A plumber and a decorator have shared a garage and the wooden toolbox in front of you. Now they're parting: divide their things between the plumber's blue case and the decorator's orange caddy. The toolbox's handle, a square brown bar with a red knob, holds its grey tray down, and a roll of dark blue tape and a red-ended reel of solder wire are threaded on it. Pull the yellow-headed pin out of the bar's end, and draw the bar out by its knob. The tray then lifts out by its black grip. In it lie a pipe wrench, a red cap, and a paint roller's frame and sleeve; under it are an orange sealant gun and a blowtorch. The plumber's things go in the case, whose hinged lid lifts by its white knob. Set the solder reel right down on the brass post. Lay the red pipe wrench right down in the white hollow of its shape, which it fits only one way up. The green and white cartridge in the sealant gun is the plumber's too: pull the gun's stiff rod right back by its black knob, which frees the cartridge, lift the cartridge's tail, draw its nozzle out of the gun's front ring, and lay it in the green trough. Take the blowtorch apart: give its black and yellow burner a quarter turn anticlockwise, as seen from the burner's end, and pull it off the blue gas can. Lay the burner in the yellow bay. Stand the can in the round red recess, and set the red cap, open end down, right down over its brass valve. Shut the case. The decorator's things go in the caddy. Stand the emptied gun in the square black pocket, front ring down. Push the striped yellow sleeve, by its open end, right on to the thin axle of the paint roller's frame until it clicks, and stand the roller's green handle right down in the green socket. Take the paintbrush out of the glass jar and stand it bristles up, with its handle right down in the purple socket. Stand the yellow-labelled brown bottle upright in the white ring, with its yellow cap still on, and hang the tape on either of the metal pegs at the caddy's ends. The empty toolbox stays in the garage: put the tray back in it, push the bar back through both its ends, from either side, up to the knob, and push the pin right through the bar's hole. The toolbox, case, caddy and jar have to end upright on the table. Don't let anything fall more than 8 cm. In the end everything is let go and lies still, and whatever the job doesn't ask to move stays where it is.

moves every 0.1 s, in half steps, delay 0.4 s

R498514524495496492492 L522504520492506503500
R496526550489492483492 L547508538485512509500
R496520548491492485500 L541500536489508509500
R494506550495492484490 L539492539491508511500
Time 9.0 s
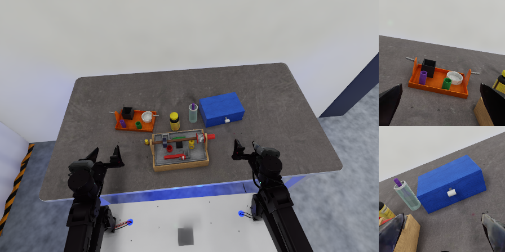C557 R559679351478524595591539511088 L421674342506516599597478498088

R493504558496492482490 L546494546487510511500
R495510562492490479495 L556496551485512513500
R493510562492490479490 L556496551485512513494
R491510561492490479490 L556498551485514513494
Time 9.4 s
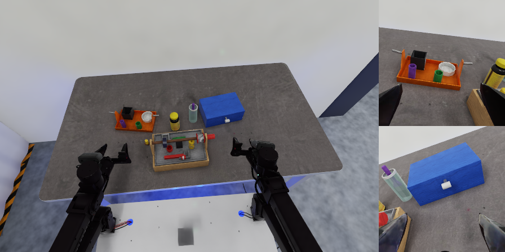C557 R558686358477534591594533511079 L428676347512526596598481493088

R491514559490490479494 L556498551485514513500
R489516555490490479489 L556502549483514513500
R490518551490490479490 L558506549481514512500
R490522549488490479494 L558512547481516512500
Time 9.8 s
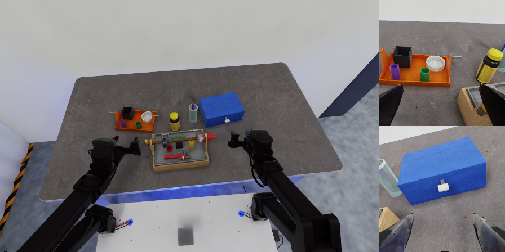C557 R557689369476545586596523515065 L439677357517538591598487487085

R488526545486490479489 L558516545481516512495
R487530539486490477490 L563522543481518512495
R487534535486490477495 L565524543481518512500
R494522522491494485500 L540518525487512509500
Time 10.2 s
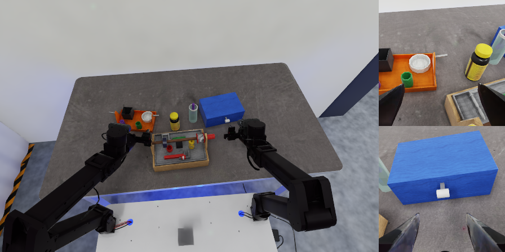C557 R554693379477554581597512520053 L450677366522550584597492479083

R499510508497498492500 L538522521487512509500
R502502502 L550530530485512511500
L557536535483514511500
R502502502 L538528521487512507500
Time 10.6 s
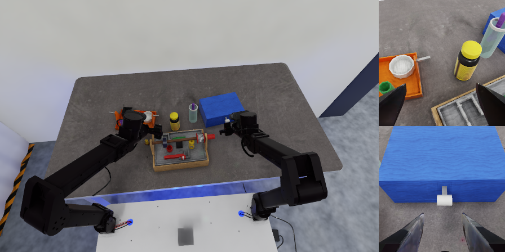C557 R551698386479563575597503525043 L460680374526560576596496471079

L531526515492510505495
L531526515494508505495
L531528513492508505500
L525524510494508505500
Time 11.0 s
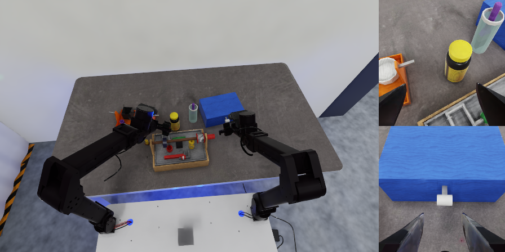C557 R551699386480564574596500526043 L469685380527568568593498464079

L521520510494506503500
L517518507496506504500
L516516505496504502500
L516514505496504502500
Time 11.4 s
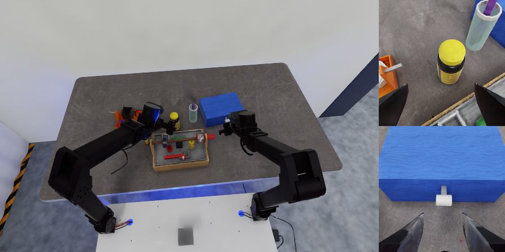C557 R551699386480565574597500526043 L473689383528571564592499461075

L518516505496506502500
L518516505496506504500
L514514503496504504500
L508510501
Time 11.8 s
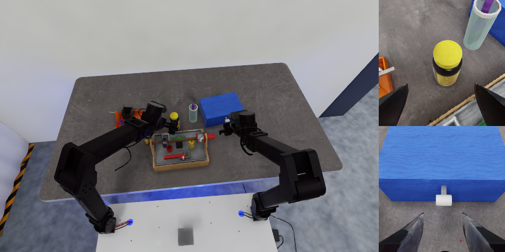C557 R551699386480565574597500526043 L475691385528573562591500459075

L504508498
L504506498
L504506500
L504506500
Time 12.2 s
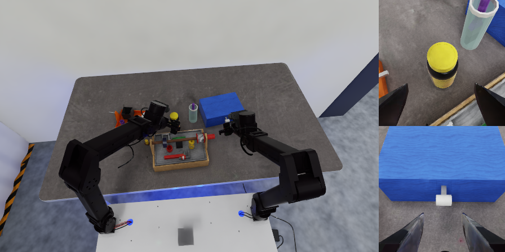C557 R551699386480565574597500526043 L478693386528575560590500457075

L504506500
L502504498
hold
hold
hold
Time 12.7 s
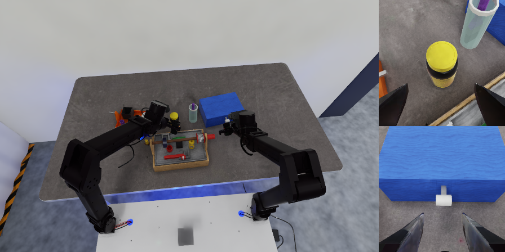C557 R551699386480565574597500526043 L478693386528575559590500457075

R497512518 L508520519
R495522532 L515534531
R496518530 L514532529
R496510526504502502500 L510522527
R496506522 L510516527
R496508520 L508518525502500498500
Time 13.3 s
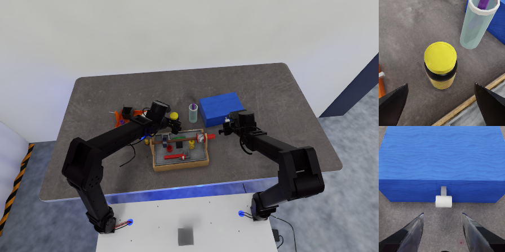C557 R551701388481565573597500526043 L479696387528576559590500457075

R497506518 L506516521
R497504514 L506512519
R499504510 L505508514
R499504510 L503508512
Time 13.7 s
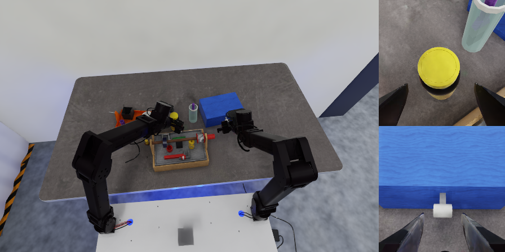C557 R550704392481565573597499526043 L481702392528576559590500456075

R497504510 L503508512
R497504512 L503510512
R499504510 L503508512
R500502506502502502460 L501504508502500498460
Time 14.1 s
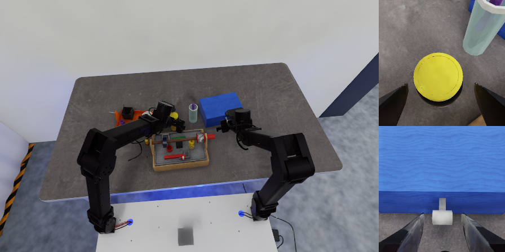C557 R550705395481565574597499526043 L483704394528576559590500456075

R500500504502502502460 L500502506502500498460
R500498502502500500472 L498500504502500498460
R502500502500502500480 L498502502500500500460
R502500502500502500479 L498502502500500500460
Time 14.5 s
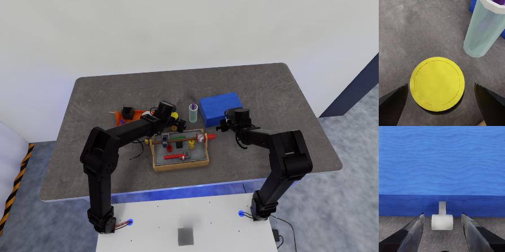C557 R549706396481565574597499526036 L483706396528576559590500456068

R502500502500502500479 L498502502500500500460
hold
hold
hold
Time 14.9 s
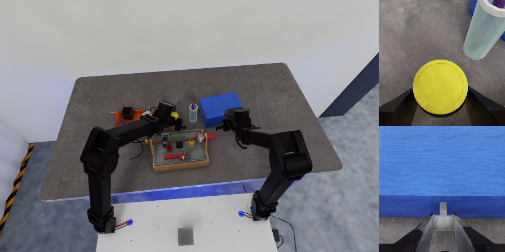C557 R549706396480565574597500526022 L484706396529575560590500456048

hold
R500490502502500500490 L496474504500494500490
R500480504 L491444507500490500490
R497462512504500500490 L478424524500476498490
R495444518506500502490 L471412538502464496490
R492430529510500503490 L456426543500456498490
